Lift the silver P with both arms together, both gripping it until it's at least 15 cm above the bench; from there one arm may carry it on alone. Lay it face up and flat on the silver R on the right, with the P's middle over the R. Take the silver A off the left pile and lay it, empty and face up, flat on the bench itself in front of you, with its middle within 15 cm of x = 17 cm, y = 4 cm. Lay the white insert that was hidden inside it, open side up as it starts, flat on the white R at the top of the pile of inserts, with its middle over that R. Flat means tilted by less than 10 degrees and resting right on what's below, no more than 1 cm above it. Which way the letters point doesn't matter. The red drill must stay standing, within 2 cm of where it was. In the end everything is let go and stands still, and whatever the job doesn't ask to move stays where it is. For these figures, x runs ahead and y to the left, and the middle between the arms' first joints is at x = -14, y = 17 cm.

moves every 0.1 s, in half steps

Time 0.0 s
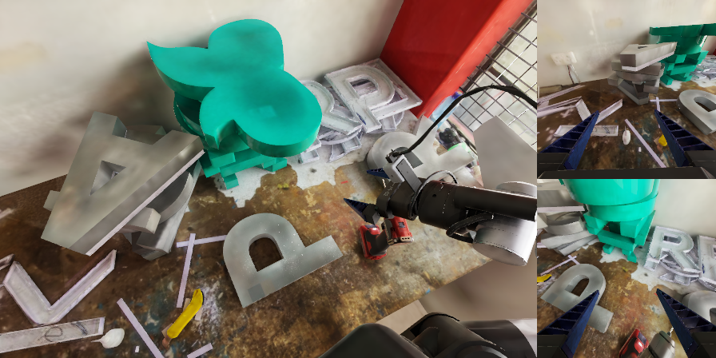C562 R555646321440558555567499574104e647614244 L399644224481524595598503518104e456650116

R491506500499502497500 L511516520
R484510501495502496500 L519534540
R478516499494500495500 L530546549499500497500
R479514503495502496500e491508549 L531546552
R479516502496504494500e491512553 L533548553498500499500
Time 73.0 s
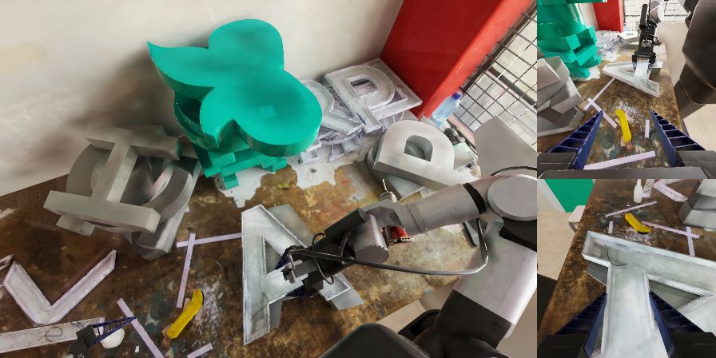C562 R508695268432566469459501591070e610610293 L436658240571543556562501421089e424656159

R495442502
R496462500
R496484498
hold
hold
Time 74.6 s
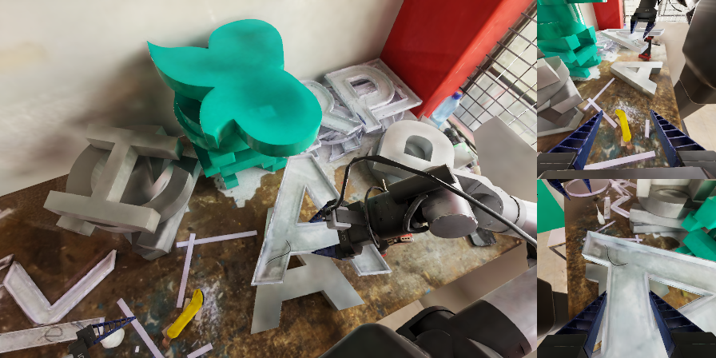C562 R526657292425566496495501600070e637615271 L436658240571543556562501421089e424656159

R550450569504524502490
R542460561502520501490
R542466557499520502490
R525476536501512503490
R527480537502512501490
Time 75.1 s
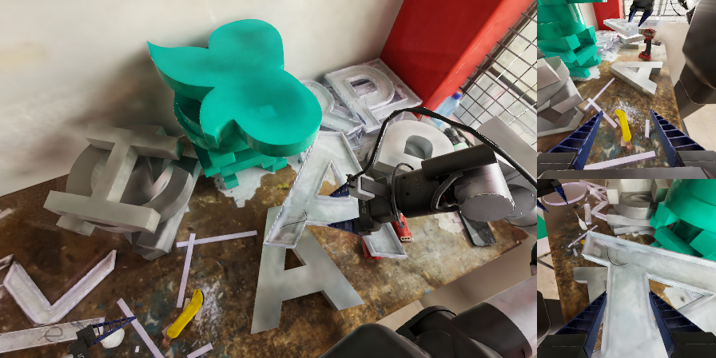C562 R536649304425566507510501599070e640618267 L436658240571543556562501421089e424656159

R538480546500514500490
R546474558501518503490
R529484537502512501490
R529488537500510500490
R540488547500512500490
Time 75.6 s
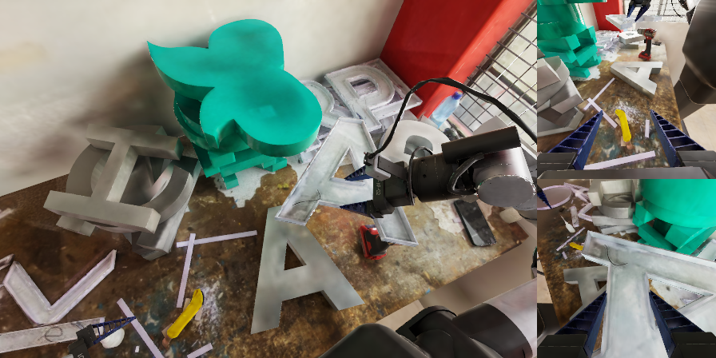C562 R545645316426566516522500598070e641619266 L436658240571543556562501421089e424656159

R546484558499516502490
R529490537500512500490
R528492539500510500490
R538492548500512500490
R547492561500516500490
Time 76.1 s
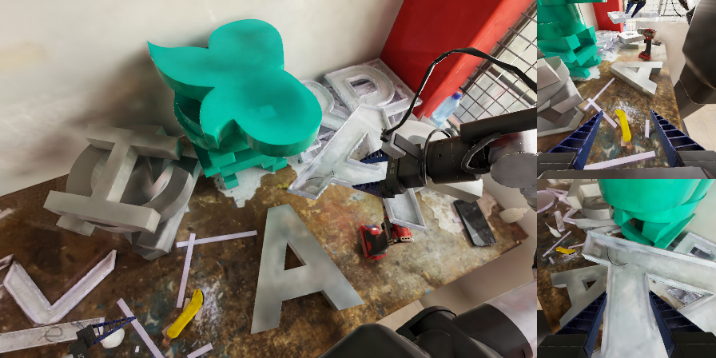C562 R555642328429566525533500594070e641619266 L436658240571543556562501421089e424656159

R529496537500510500490
R526498538500510500490
R536500552500512500490
R544500562500516500490
R528500539500510500490
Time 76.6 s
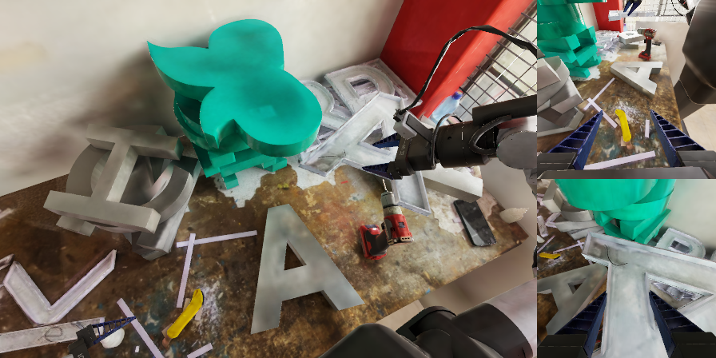C562 R564642340432565532543500590070e640618267 L436658240571543556562501421089e424656159

R524502539500510500490
R530504555500514500490
R537504568500516500490
R523502541499510502490
R518504543499512502490
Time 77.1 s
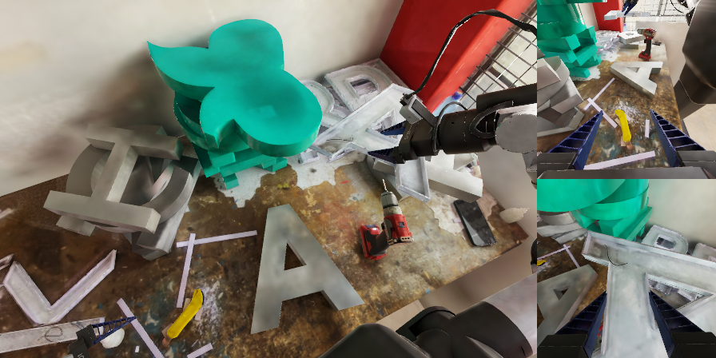C562 R570643352435565539552501585070e638616269 L436658240571543556562501421089e424656159

R517508558500514500490
R524512573500518500490
R517508545500512500490
R508510545500512500490
R500514562500516500490
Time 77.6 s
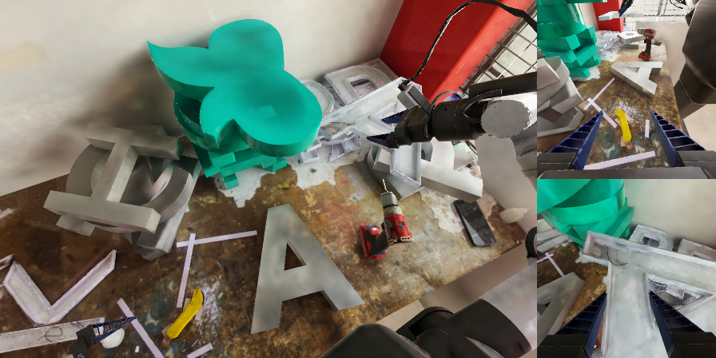C562 R573645366441565547562500578070e634613274 L436658240571543556562501421089e424656159

R503518572500520500490
R504512544500512500490
R494514541498512499490
R484520559500516500490
R480524568500518500490
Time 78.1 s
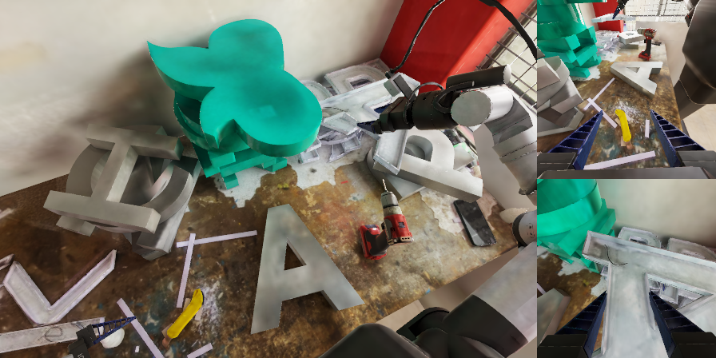C562 R571650380448565555573501569070e626609281 L436658240571543556562501421089e424656159

R492518541500512500490
R485518537500510500490
R474526547500514500490
R464532556500516500490
R482520536500510500490
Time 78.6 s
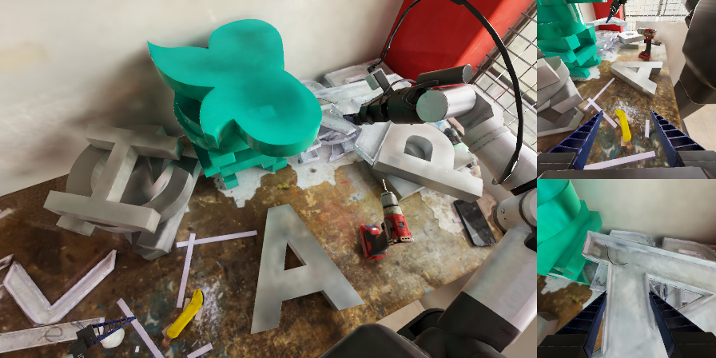C562 R565655392454565560580501560070e616608288 L436658240571543556562501421089e424656159

R479520532500510500490
R467528542500514500490
R453536545501514498490
R478522529501510498490
R477522527501508498490
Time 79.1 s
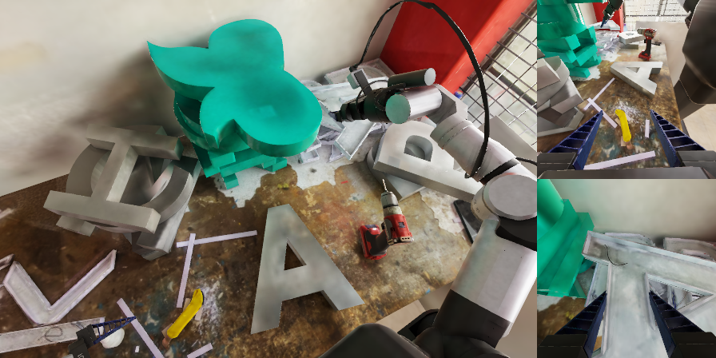C562 R557662400460565564586501552070e605609294 L436658240571543556562501421089e424656159

R465530534500512500490
R448540536500510500490
R473524525500508500490e463522518
R476526524501508498490
R463532529502510501490
